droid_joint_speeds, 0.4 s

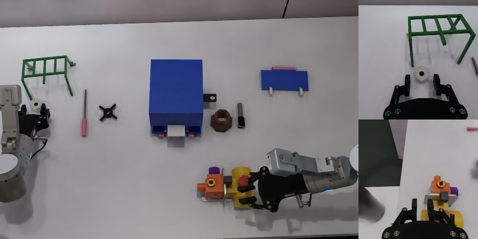R joints 64 66 -82 -89 51 0 63, 396 -183 105, 2 85 -53, 100 -4 -3, 17. L joints -46 45 60 -76 -75 19 27, 670 281 36, 87 -2 -50, -2 -100 0, 40. Camera 114 -25 1039, 45 -4 -89, -9 -100 0

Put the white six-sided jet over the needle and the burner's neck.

[0.00, 0.00, 0.00, 0.00, 0.00, 0.00, 0.00, 0.75, -0.04, -0.09, 0.03, 0.18, 0.05, -0.03, -0.08, 0.41]
